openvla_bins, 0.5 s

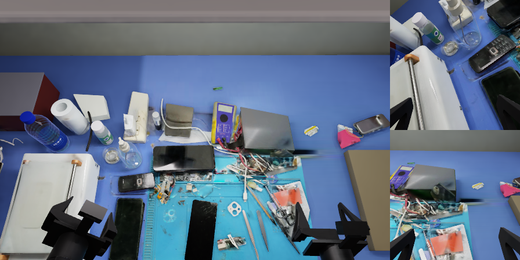R 275 172 574, 3 -70 72, 100 1 -3, 89. L -235 178 582, -1 -43 90, 84 49 24, 89. Camera 743, 0 -42 -91

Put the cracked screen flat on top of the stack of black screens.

110 132 130 125 138 72 253 95 136 111 128 129 129 252
